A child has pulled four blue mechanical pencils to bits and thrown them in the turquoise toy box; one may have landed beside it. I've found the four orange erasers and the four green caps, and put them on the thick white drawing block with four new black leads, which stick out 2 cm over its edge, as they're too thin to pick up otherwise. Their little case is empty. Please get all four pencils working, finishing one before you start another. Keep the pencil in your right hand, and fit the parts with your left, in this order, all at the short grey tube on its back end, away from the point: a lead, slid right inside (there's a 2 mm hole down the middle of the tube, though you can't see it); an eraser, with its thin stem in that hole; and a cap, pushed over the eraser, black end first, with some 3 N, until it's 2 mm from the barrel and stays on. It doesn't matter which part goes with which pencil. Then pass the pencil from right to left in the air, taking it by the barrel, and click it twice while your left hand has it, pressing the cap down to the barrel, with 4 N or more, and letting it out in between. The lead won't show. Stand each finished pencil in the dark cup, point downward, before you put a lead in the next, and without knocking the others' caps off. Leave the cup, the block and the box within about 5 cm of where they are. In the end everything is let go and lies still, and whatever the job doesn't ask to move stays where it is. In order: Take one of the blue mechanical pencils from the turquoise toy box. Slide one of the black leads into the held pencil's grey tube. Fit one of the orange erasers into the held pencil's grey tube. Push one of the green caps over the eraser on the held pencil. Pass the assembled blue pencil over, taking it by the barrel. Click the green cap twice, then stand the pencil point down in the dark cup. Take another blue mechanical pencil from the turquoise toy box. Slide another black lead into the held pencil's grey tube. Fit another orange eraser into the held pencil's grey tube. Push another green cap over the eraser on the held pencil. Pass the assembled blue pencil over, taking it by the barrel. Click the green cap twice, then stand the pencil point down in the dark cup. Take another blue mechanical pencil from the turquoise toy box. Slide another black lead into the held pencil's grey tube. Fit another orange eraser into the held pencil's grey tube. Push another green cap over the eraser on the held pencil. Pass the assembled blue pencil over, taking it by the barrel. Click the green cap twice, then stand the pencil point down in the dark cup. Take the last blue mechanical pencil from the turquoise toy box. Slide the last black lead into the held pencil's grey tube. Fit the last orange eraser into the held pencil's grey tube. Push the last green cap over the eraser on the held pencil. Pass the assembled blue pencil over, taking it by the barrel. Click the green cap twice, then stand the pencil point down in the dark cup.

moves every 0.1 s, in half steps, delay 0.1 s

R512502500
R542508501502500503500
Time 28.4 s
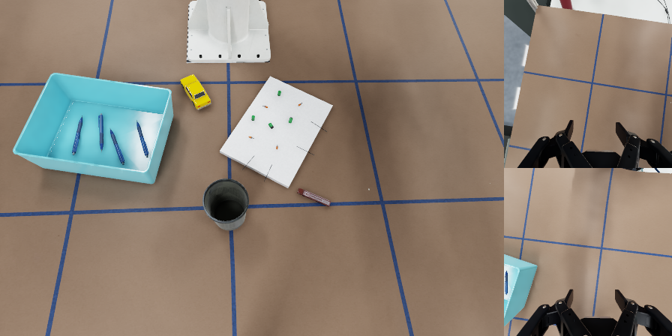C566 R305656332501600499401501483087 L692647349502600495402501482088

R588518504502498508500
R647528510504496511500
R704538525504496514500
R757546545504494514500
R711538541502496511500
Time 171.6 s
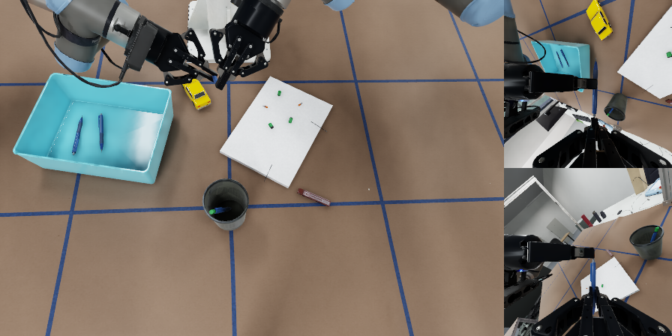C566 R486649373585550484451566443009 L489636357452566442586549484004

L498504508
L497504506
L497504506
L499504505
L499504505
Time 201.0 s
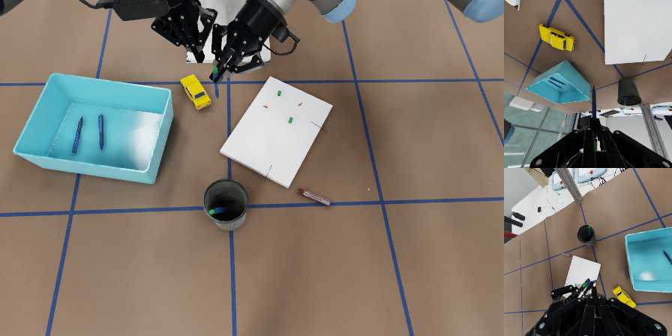C566 R481629366528594482408532522000 L486641365441558444574511434011

R516494491518524519500 L500494500472510500490
R514494492515522517500 L500494500477508500490
R513496495513520515500 L500496500484506500490
R513498495513518515500 L500496500490502499490
R511498496512516514500
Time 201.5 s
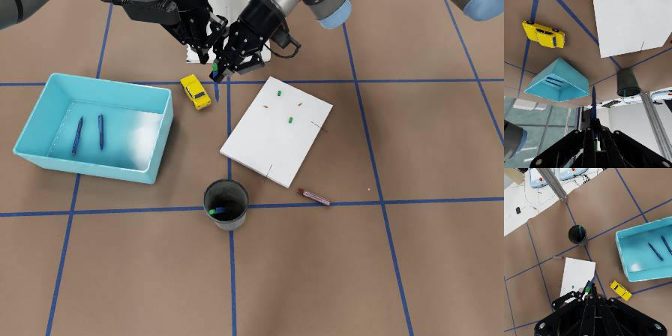C566 R483628365517598488409520536000 L486640365439551440571502429011

R511500496512516514500
R511498496511514512500
R511500498509512511500
R511500498508512509500
R511500498508510509500
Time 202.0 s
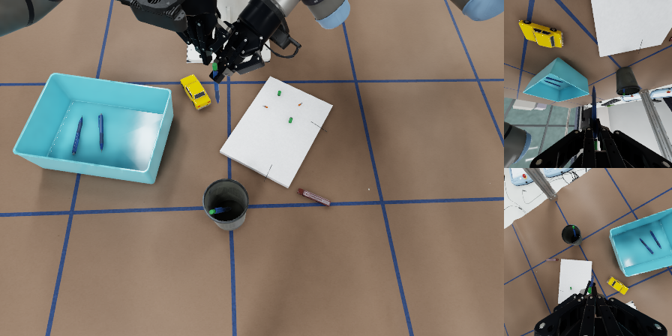C566 R484628364509599493411511544000 L486640365439550439571500429011

R509500499507510508500 L499498498
R509500499507510508500
R509500499507510508500
R509500499507508508500
R509502499507508508500
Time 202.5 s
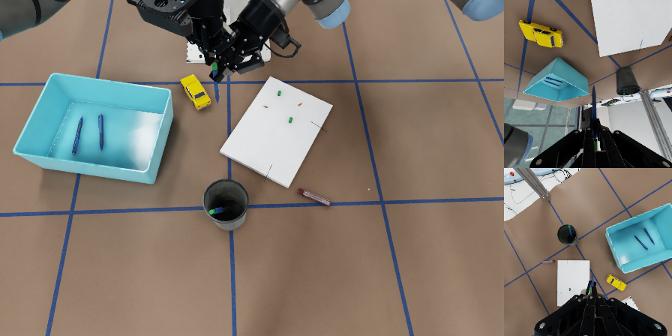C566 R486628364505600496413506549000 L486640365439550439571500429011

R511502498507508508500
R511502498507508508500
R509500499506508506500
R507500500505506504500
R504500500
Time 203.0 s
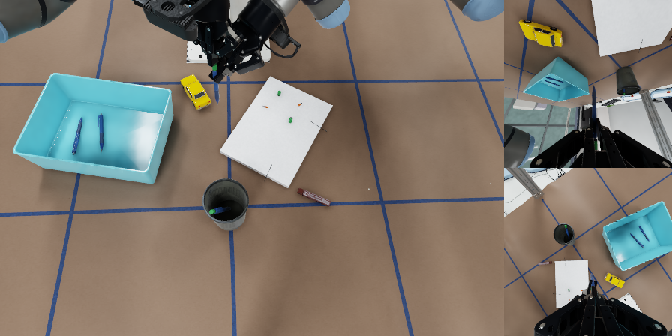C566 R487629364501600500415501553000 L486640365439550439571500429011

hold
hold
hold
hold
hold
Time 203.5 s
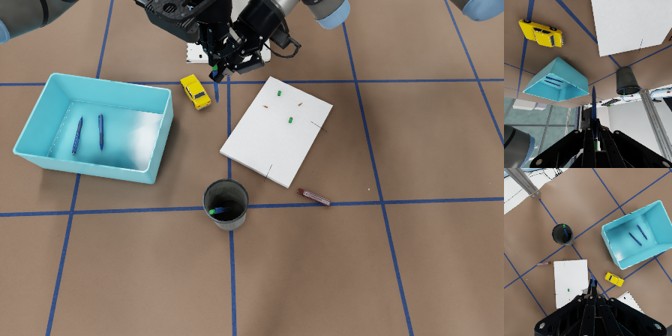C566 R487629364500600501416499554000 L486640364439550439571500429011

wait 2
R500502500
R500504500
R500506500
R500508500
R498510501
R498512501
R498512501
R499514503
R499514503
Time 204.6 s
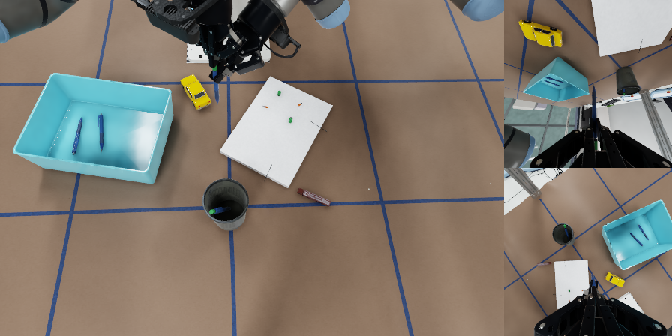C566 R487629364500600501416500554000 L486640365439550439571500429011

R499514503
R499514503
R499512503
R499512503
R499510503
